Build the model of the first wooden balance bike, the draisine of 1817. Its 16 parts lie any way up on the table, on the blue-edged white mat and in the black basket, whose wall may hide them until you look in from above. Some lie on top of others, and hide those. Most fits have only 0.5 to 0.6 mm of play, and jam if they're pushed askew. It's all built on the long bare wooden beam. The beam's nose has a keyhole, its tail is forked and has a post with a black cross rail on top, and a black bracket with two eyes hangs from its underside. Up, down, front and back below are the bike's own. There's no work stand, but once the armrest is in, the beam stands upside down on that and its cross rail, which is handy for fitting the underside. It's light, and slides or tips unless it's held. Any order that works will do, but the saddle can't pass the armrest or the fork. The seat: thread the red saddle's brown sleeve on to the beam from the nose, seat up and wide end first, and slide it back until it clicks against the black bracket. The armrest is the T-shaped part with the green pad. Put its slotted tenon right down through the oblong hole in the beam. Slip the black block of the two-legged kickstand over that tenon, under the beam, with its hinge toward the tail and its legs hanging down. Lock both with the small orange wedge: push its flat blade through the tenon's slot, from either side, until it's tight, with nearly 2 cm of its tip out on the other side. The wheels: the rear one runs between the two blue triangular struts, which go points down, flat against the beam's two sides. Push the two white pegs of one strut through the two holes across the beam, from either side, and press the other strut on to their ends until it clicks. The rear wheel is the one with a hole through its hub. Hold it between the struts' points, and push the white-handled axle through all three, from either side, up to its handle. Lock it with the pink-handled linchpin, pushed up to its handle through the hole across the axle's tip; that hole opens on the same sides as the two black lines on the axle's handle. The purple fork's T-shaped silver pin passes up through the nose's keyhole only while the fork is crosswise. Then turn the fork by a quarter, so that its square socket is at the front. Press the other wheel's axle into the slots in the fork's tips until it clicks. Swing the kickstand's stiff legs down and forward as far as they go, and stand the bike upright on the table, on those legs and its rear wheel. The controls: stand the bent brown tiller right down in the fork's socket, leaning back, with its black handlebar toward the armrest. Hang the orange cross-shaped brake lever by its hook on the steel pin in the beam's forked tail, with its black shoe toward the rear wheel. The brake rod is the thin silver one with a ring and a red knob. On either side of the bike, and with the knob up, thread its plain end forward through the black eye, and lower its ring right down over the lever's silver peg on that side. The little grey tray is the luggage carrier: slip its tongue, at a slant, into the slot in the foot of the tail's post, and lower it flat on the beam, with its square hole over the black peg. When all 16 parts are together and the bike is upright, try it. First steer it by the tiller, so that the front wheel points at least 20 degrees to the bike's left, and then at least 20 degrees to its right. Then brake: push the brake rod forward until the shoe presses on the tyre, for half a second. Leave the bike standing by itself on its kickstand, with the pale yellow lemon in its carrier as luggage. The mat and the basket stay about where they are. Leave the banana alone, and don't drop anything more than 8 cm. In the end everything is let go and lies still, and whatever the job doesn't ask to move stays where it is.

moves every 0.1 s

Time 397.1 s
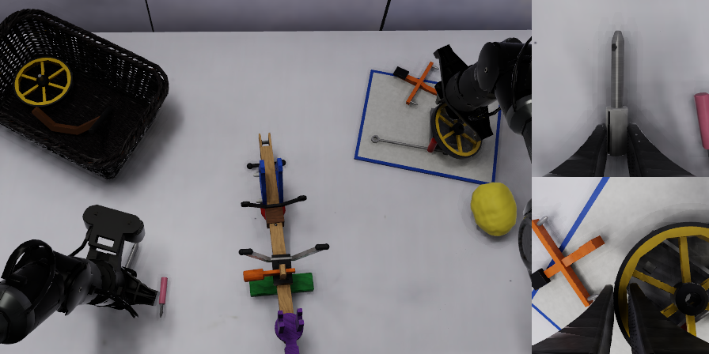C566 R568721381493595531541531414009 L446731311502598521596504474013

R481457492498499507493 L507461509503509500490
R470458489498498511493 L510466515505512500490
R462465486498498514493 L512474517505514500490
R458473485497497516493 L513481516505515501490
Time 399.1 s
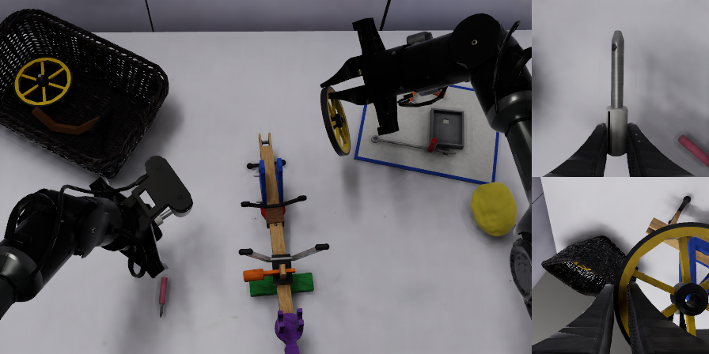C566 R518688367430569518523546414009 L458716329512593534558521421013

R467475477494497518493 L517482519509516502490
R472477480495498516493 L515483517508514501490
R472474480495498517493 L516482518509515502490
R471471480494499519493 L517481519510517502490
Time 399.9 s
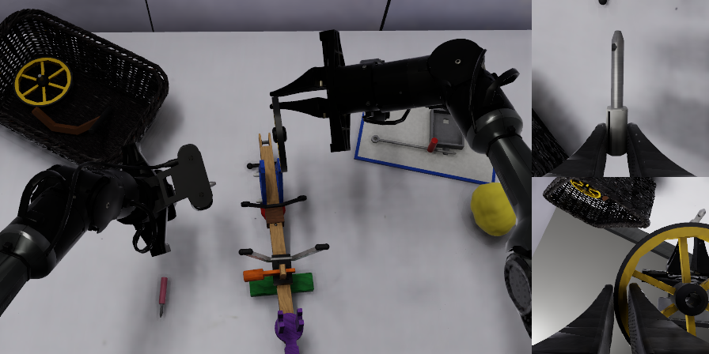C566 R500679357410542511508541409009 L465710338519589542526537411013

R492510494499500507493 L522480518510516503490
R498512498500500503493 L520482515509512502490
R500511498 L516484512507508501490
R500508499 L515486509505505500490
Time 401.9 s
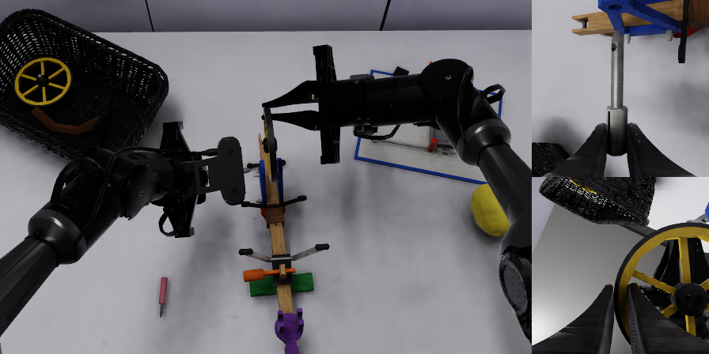C566 R499683356408538511506541409009 L476706344523585547511546412013

hold
hold
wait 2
R502508501501500500493 L501500499
R503514501 L503499499
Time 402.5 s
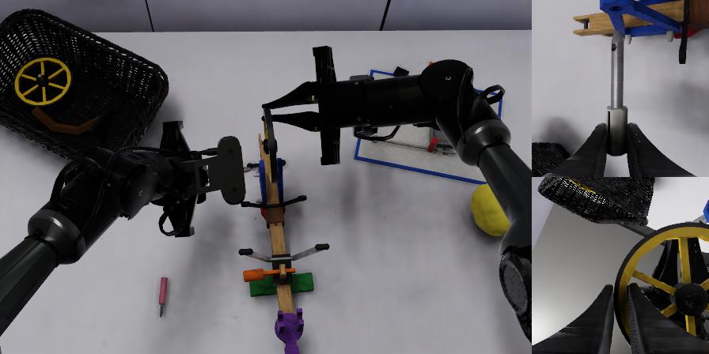C566 R499684356408538510507542409009 L476705344523585547511546412013

R503515501502500500493 L503499500500499501490
R502516502 L504499500
R500518502 L503499500
R500519503 L503500500
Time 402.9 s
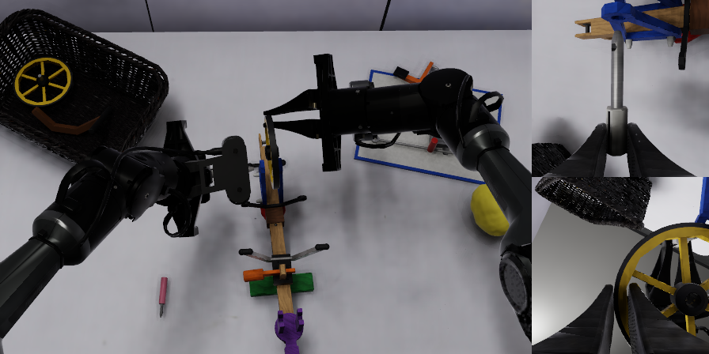C566 R499687355408537510508544410009 L477705343522585548511546412013

R500518504 L503501500
R500515504 L502501500499500501490
R500515504 L501502500
R500516504 L500503500
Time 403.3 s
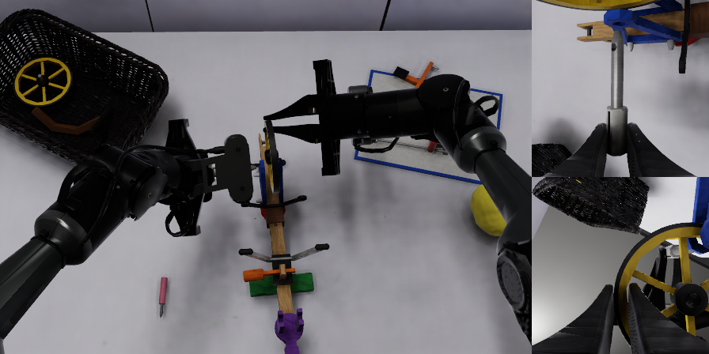C566 R499689355408537510508544410009 L477704344522585548511546412013

R500517504 L500504500
R500515504 L500504500
R500511504 L500504500
R500509504 L500503500
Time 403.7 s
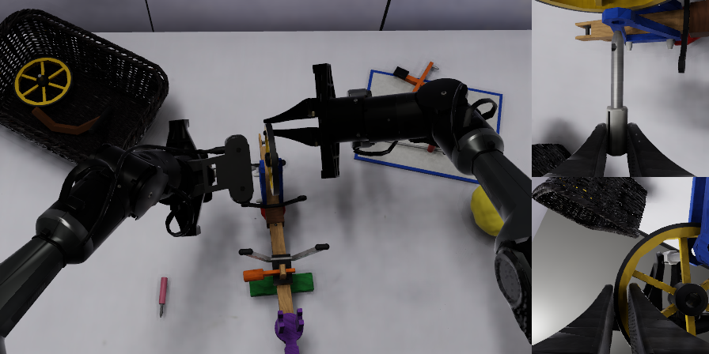C566 R499691355408537510508544410009 L477704343521586547511546412013

R500508503
R500508504
R500508504
R499507503
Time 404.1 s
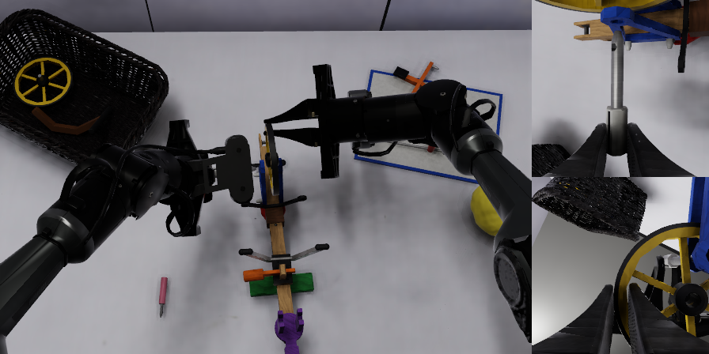C566 R499693356408538511507543410009 L477705344521586547511546412013

R499504502
hold
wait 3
R499500500 L501501500
R499501500 L502501501
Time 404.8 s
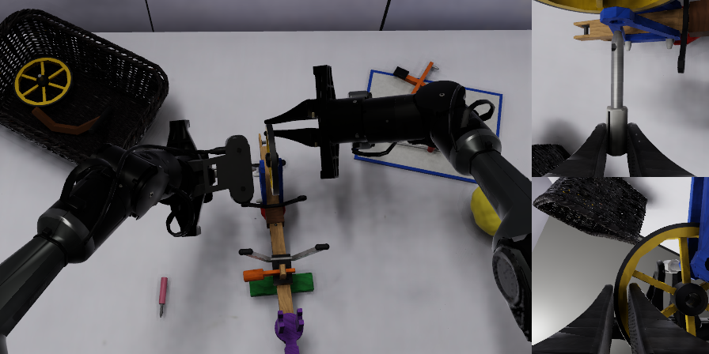C566 R499694356408538511507543410009 L477705343521586547511546412013

hold
hold
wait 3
R499501499
R499502499
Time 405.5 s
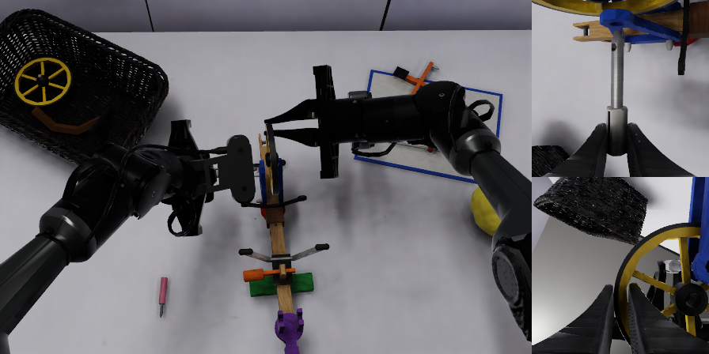C566 R499694356408538512506543410009 L478705344521586547511545412013

R499504499
R500506499
R500508499
R500509498
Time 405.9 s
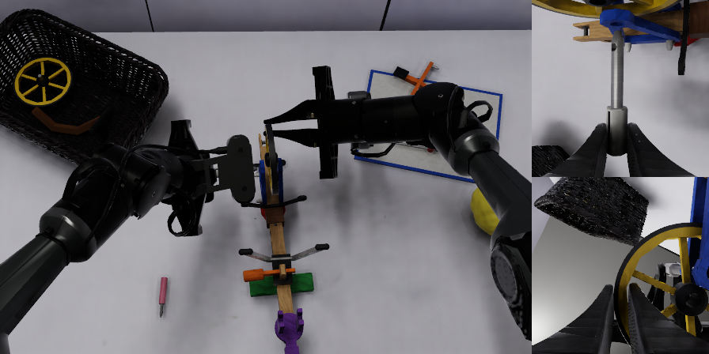C566 R499695356408538512506544410009 L478705344521586547511545412013

R500511498
R500510498
R500509498
R500509498
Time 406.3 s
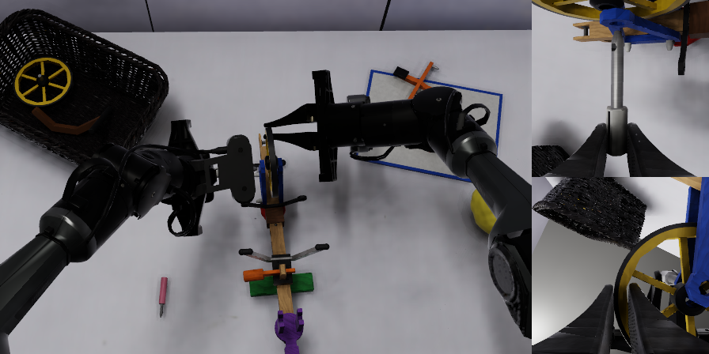C566 R499697356408538512506544410009 L478705344521586547511545412013

R500508498
R500508498
R500506497
R500504497
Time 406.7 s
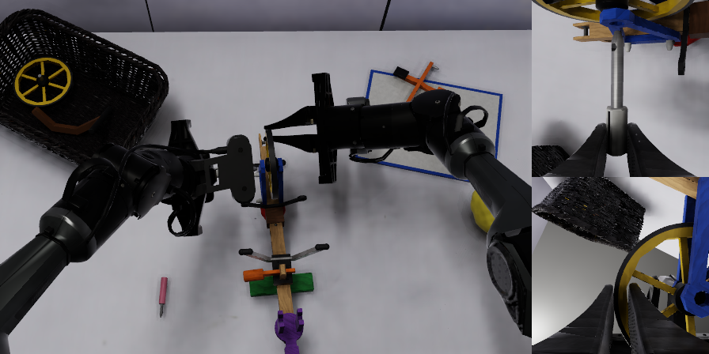C566 R499698356408538512506544410009 L478705344521586547511545412013

R500503498
R500503498
R500502498
R500502498
R500501498
R500501499
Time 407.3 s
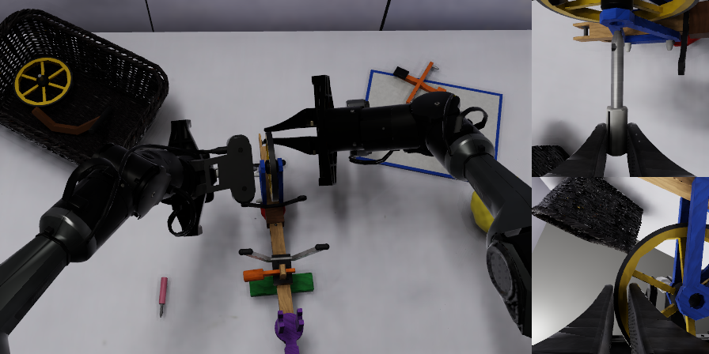C566 R499699356408538511506543410009 L478705344521586547511545412013

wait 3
L501500500
L502500500
L503500501
L504500501
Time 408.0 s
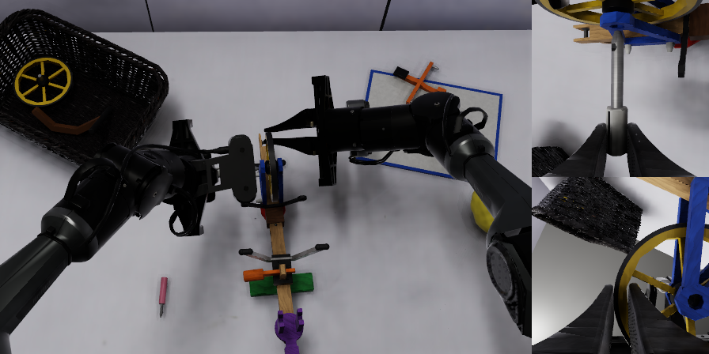C566 R499699356408538511507543410009 L478705344521586547511546412013

L505500501
L506500500
L506500500
L505501500
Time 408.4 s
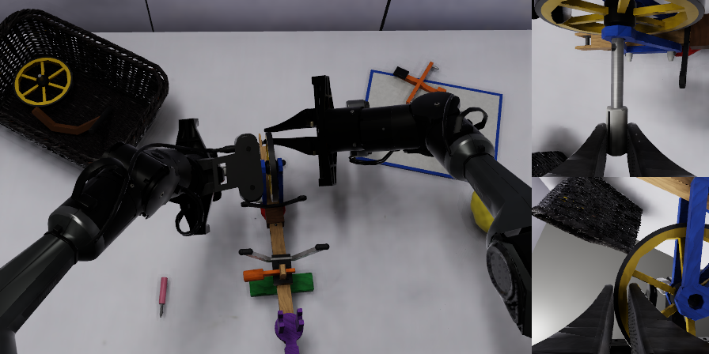C566 R499699356408538511507543410009 L480705344521585547511546412013

L506501500
L507501500
L507500500
L508500500
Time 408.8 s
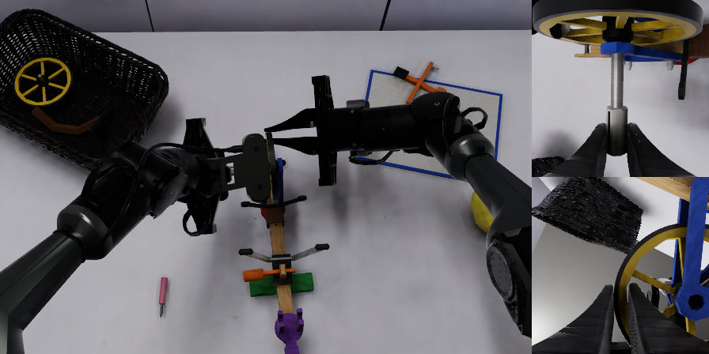C566 R499699356408538512506543410009 L483705344522585547510546412013

L505500500
L504501500
L504501500
L503500500
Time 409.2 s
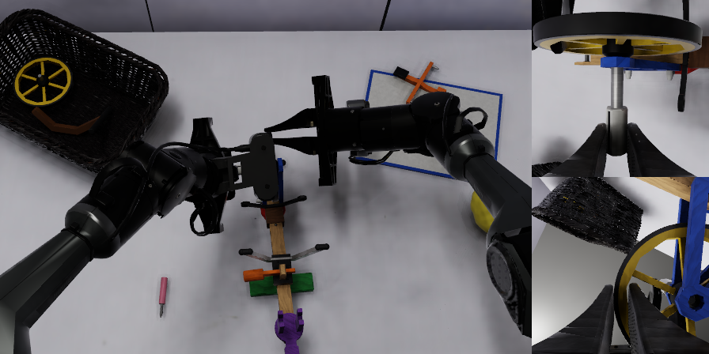C566 R499699356408538512506543410009 L485705345522585547511546412013

hold
hold
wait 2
L501501500
L502500500
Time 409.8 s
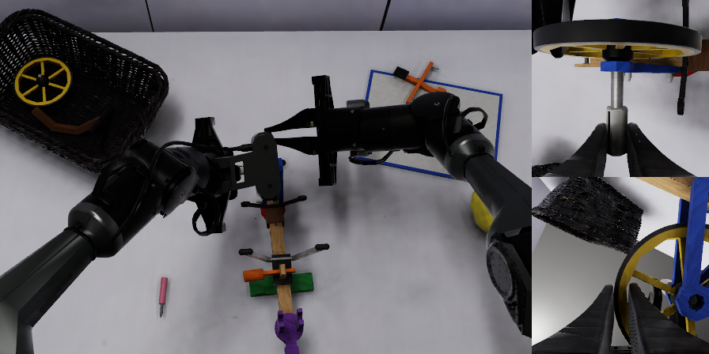C566 R499699356408538512506543410009 L485705345521586547511546412013

L504500500
L505501500
L506501501
L507501501
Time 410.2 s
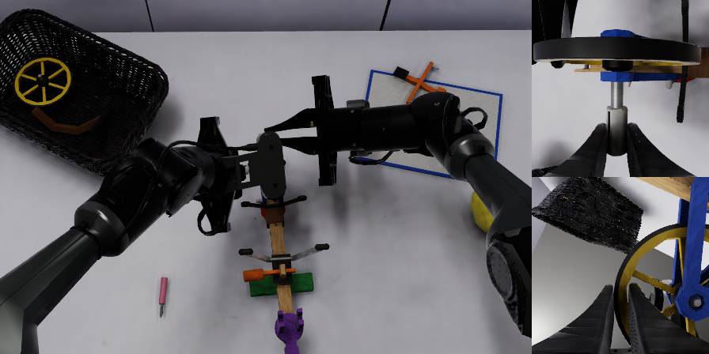C566 R499699356408538512506543410009 L487705345521586547511546412013

L507501501
L507501501
L507501501
L506501501
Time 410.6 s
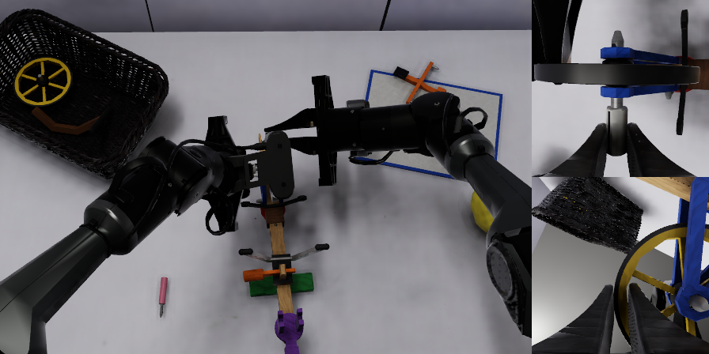C566 R499699356408538512506543410009 L489705345521586547511546412013

L505501501
L504501501
L503501500
hold
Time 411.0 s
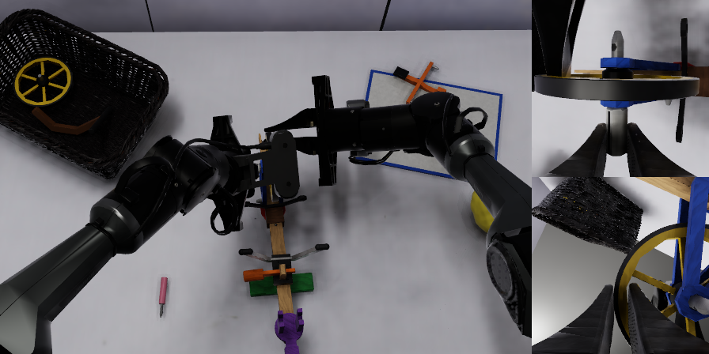C566 R499699356408538512506543410009 L491705345521586547511546412013

hold
hold
hold
R499500500500500500514 L500501500500500500514
R500500500500500500508 L500501500500500500513
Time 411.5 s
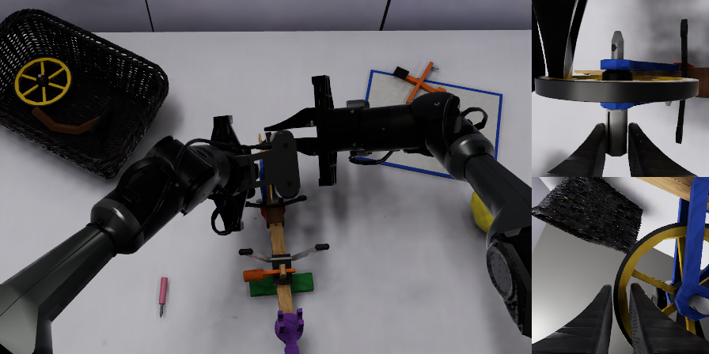C566 R499699356408538511507543410014 L491705345521586547511546412020

R500500500500500500505 L500501500500500500511
hold
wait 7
R509496500 L497491495
R518492499 L495482489
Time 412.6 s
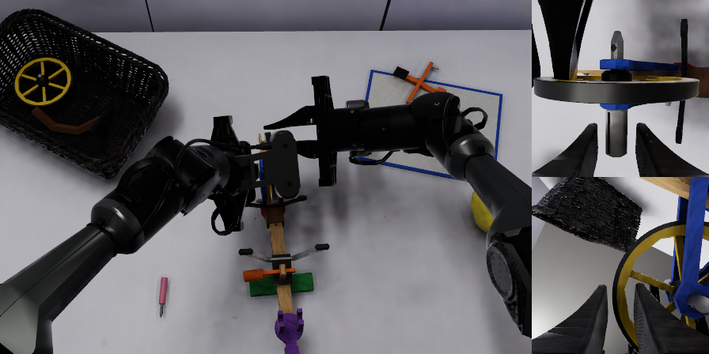C566 R499699356408538511507543410017 L491704345521585547511546412025

R523481498500501501500 L481478486500497501500
R526470499500502502500 L469478485500495503500
R521471499 L469486488500494503500
R513466498500502503500 L473498488497491501500
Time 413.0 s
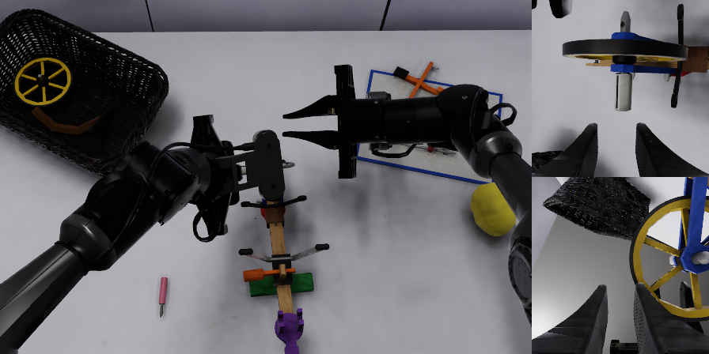C566 R506691356408536514503543410017 L485697342519585550514548413025

R508462497499503504500 L477507487494487499500
R505458497499504504500 L480512486491486497500
R506455494495507506500 L482514484490484496500
R507453492491509508500 L484515483489482495500
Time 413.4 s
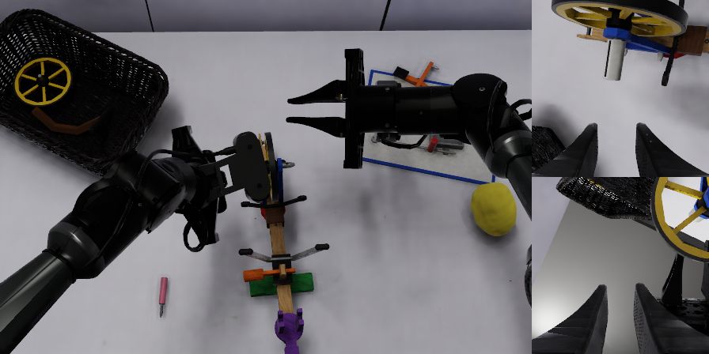C566 R506679355407532517497541409017 L480700338514587546527542413025

R507463494491508507500 L488512485491485495500
R508467494488509507500 L489513483490483495500
R509469492485511508500 L488514480489481494500
R510468489482512509500 L487517477487478494500
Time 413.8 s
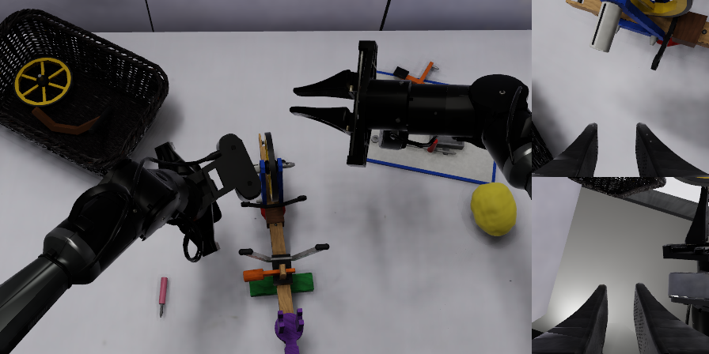C566 R507668351406527521486528405017 L477705334511591541545532417025

R511466488482512510500 L486518476487477494500
R511469489483511509500 L486517476487477494500
R511472490483511509500 L486516476487476494500
R509482494488508506500 L486515476487476495500
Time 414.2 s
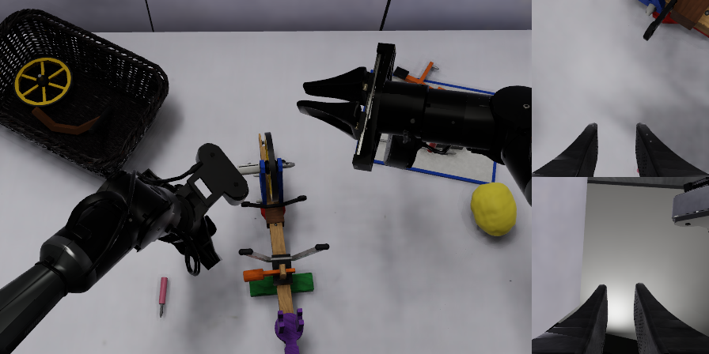C566 R509658347406522527475509404017 L473710328508595532566519427025

R507490499494505504500 L487515475487476495500
R505496502498504502500 L487515475488476496500
R505498502499503501500 L486515475488475496500
R505498502 L486514474488475497500
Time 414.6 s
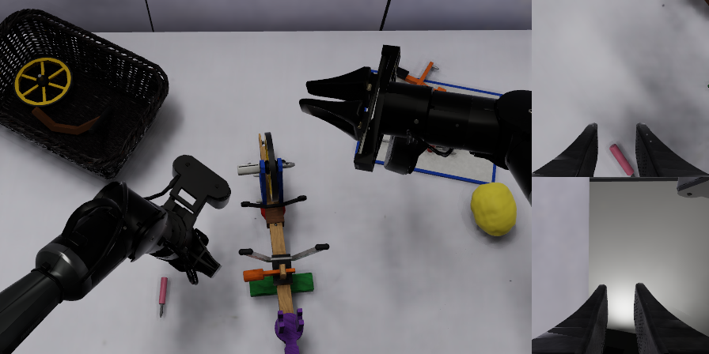C566 R509657346406521528472505404017 L470714321505597523583509444025

R504498502 L486513474488475497500
R504498502 L486513473488475498500
R503499501 L486513473488475498500
L490509480491483499500
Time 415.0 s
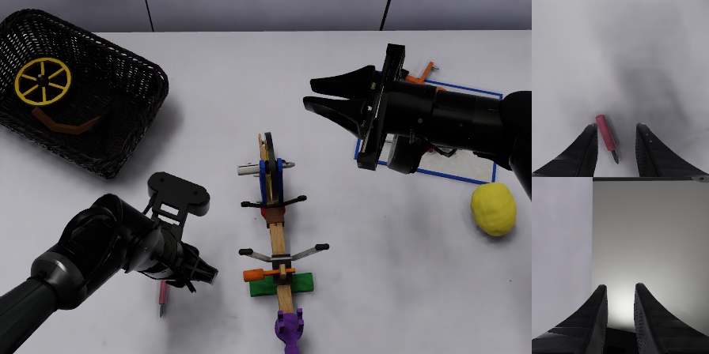C566 R511657347407520530471505405017 L466719314502599513595502469025

L491507481492484499500
L491506482493485500500
L490507481492484500500
L492505485493489500500
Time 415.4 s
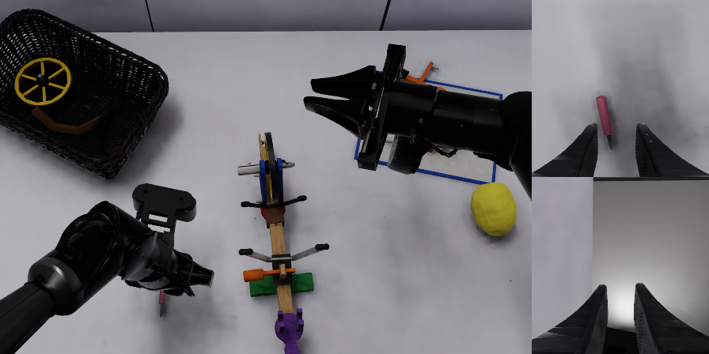C566 R511657347407520530471505405017 L464720311501600509598501481025

L493504486494490500500
L494503487495491500500
L493504486495490500500
L493504486494490500500
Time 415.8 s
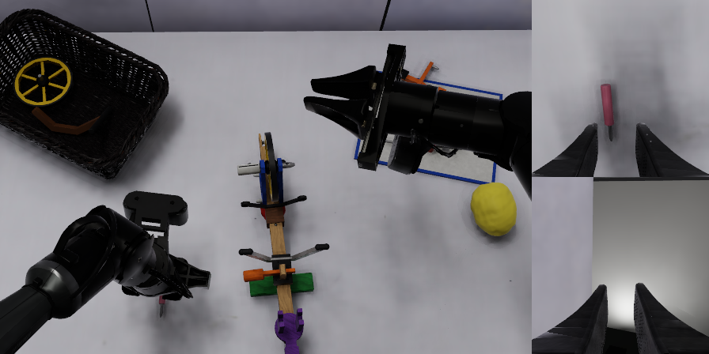C566 R511657347407520530471505405017 L463721309500600506599500489025

L493504486494490500500
L494503487494491501500
L495502489495494501500
L495501491496496501500
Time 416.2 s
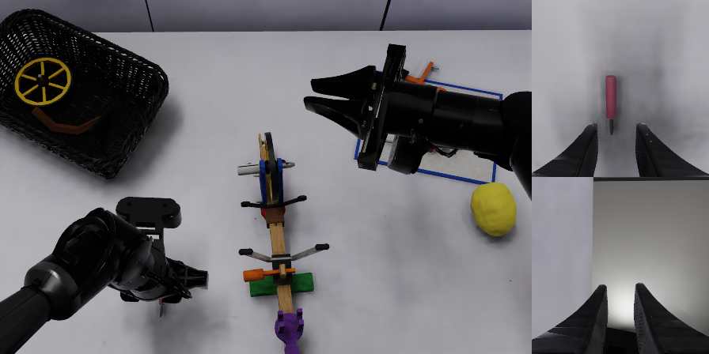C566 R511657347407520530471505405017 L462722307500600504600500497025

L496501492497498500500
L496501492497498500500
L497501493497499500500
L497501494
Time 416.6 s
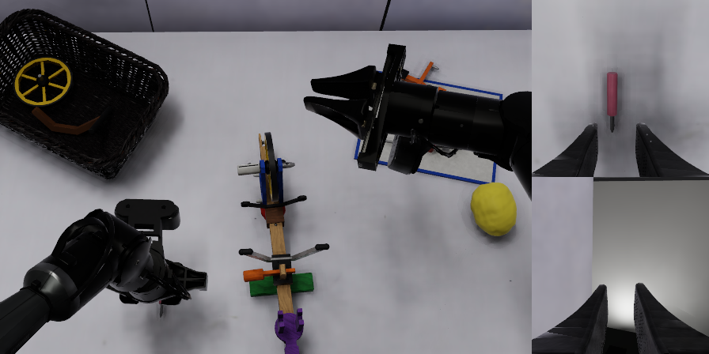C566 R511657347407520530471505405017 L462722306500600502600500498025

L497500495
L498500496
L499500497
hold
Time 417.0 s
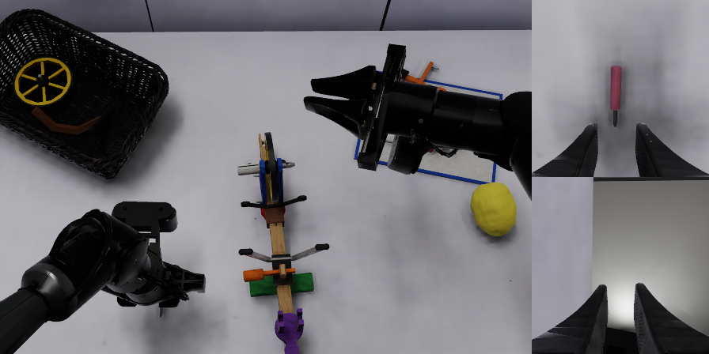C566 R511657347407520530471505405017 L461722305500600501600500499025

hold
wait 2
L500510501
L499518500
L499521500
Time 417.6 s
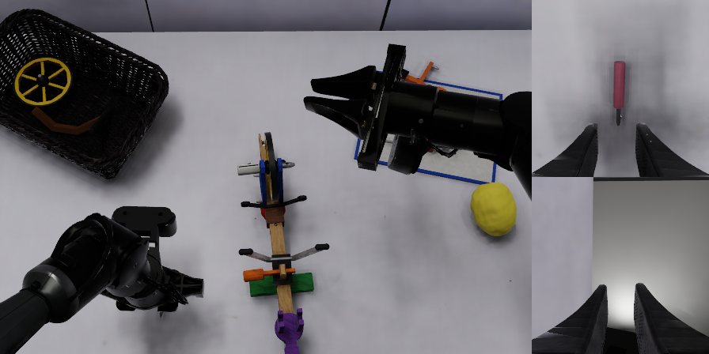C566 R511657347407520530471505405017 L460725304499600499600501498025

L501521503
L502518505
L502516505
L502514504
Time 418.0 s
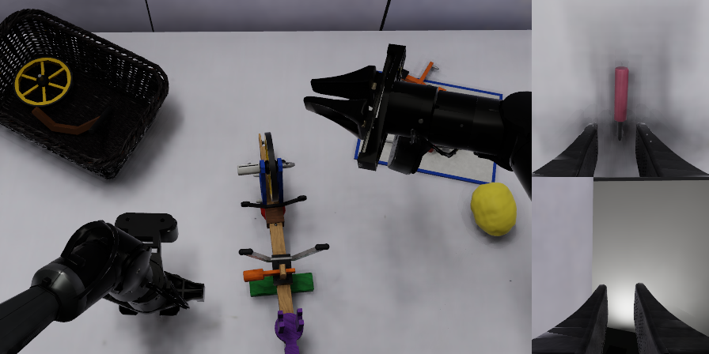C566 R511657347407520530471505405017 L460730304499600499600501498025

L502512504
L502511504
L502511504
L502511503
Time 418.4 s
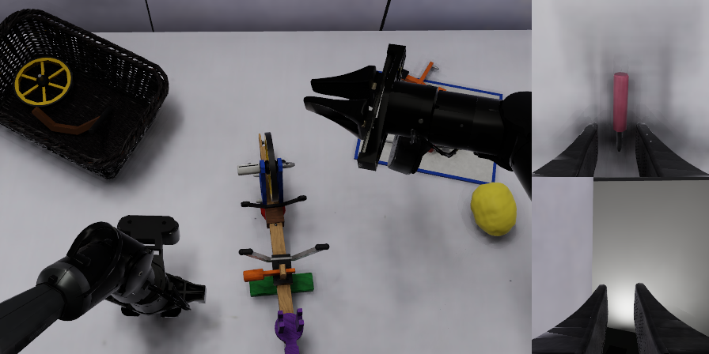C566 R511657347407520530471505405017 L461733304499600499600501498025

L501509503501500500475
L501506503501500500475
L501504503501500500488
L501504503501500500493
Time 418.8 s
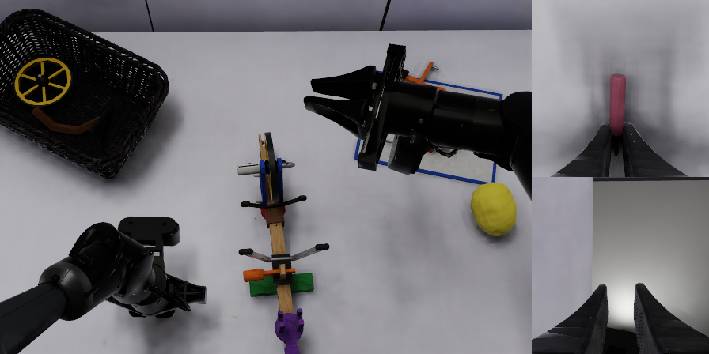C566 R511657347407520530471505405017 L461734304499600500600501498007

L501504503501500500493
L500504503501500500493
L500504503
L500503502
L500503501
L500503501
L500503501
L500503501
L500503501
L500503501
L500503501
L500503501
L500503501
L500503501
L500503501
L500491500
L501478500
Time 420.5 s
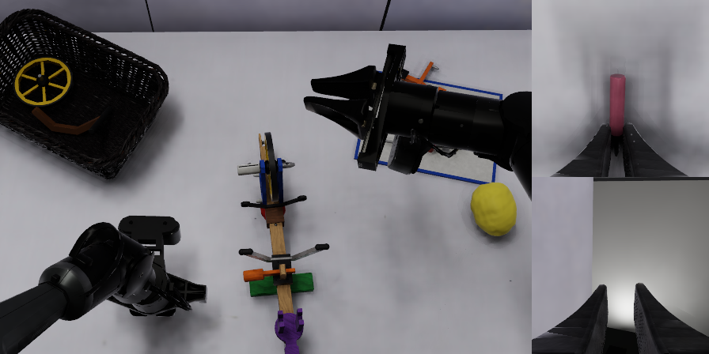C566 R511657347407520530471505405017 L461733305500600500600500499008

L501468499
L501460499
L501469498
L501481498
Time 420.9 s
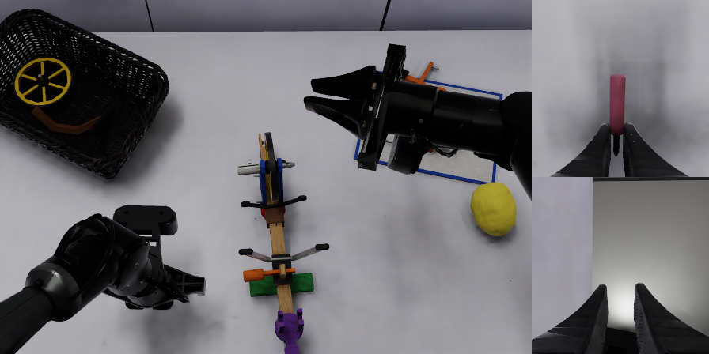C566 R511657347407520530471505405017 L461725305500600501600500499008

L501489498
L501491499
L502492499
L502492500
